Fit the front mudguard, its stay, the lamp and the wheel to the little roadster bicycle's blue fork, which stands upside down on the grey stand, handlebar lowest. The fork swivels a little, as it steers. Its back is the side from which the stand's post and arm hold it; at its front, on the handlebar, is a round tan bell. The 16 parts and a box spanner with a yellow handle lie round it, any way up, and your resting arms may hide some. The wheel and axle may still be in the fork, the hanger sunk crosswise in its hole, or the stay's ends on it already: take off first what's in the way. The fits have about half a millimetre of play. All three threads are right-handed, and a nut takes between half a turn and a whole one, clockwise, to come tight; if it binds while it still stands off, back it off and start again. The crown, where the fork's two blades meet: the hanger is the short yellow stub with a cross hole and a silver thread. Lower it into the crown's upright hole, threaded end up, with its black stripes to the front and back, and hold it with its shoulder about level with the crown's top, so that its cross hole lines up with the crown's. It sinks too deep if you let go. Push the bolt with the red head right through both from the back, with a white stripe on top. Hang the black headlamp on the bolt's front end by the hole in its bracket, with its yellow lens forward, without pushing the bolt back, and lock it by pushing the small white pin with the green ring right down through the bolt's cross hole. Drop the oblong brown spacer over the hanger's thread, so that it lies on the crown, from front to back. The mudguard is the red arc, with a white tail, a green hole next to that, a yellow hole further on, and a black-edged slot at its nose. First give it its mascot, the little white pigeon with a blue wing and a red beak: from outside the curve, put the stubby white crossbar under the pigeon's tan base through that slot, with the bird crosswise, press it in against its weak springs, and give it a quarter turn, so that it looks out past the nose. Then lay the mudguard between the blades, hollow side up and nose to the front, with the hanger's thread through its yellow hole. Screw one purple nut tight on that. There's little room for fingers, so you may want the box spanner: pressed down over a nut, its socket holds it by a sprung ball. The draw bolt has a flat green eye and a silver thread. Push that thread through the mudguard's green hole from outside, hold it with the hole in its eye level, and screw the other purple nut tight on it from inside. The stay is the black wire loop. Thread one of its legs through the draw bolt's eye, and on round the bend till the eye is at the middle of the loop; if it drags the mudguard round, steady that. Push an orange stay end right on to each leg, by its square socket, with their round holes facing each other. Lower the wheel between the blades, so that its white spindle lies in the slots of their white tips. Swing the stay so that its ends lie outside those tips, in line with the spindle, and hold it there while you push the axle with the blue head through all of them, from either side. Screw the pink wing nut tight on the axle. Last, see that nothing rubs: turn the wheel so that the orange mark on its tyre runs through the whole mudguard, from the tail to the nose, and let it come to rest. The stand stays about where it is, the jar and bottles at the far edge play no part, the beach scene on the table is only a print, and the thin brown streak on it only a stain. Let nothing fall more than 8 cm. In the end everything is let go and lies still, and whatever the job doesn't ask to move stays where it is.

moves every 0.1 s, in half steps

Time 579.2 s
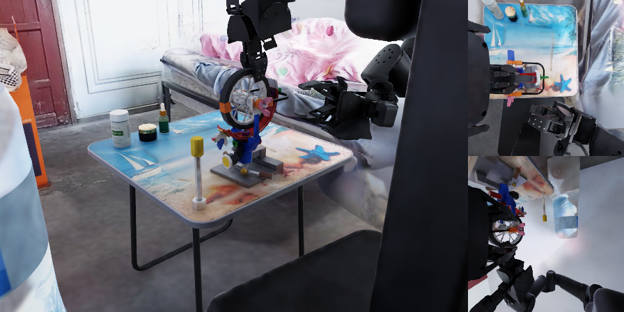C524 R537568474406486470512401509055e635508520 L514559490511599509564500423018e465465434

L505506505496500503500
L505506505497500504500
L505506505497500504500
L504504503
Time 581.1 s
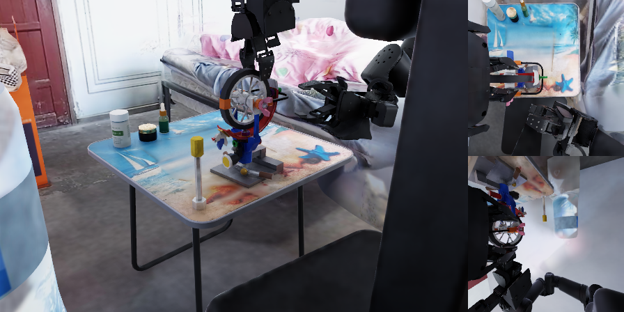C524 R537568474406486470512401509055e635508520 L515558490508599506564499423043e468463437

L491438493
L482432487
L476436481
L473448476
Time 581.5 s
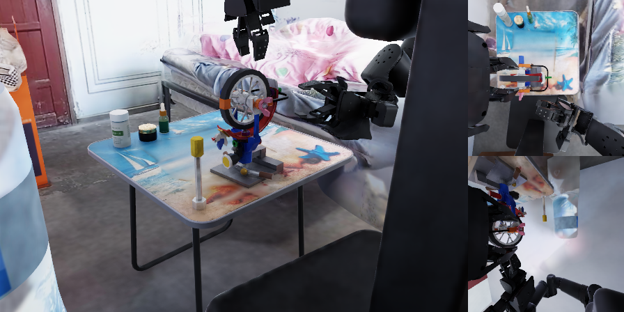C524 R537568474406486470512401509055e635508520 L511546487508599506564499423043e466456432

L473458476e485454462
L484476486e493466477
L493492495
hold
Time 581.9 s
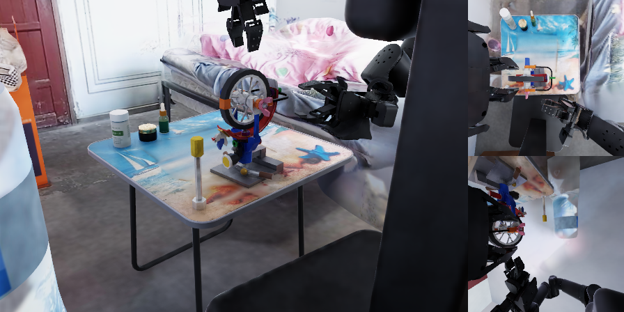C524 R537568474406486470512401509055e635508520 L508541485508599507564500423043e464451428

hold
hold
hold
hold
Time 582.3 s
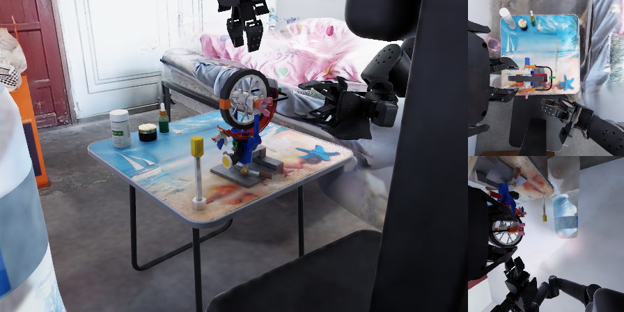C524 R537568474406486470512401509055e635508520 L508542485508599507564500423043e464451428

hold
hold
hold
hold
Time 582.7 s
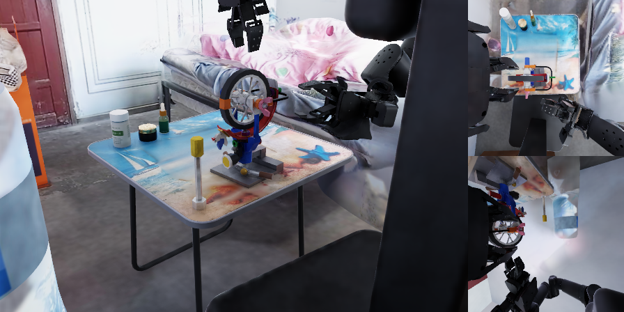C524 R537568474406486470512401509055e635508520 L508542485508599506564500423043e464451428

hold
hold
hold
hold
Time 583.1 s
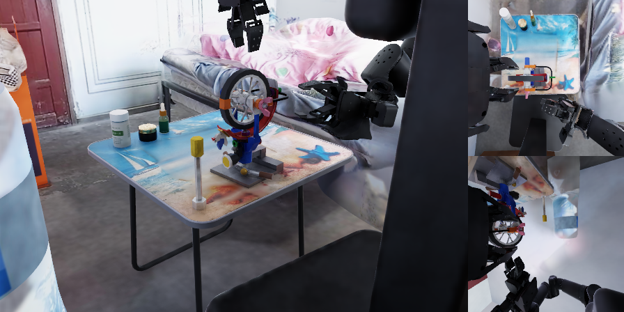C524 R537568474406486470512401509055e635508520 L508542485508599506564500423043e464451428

done
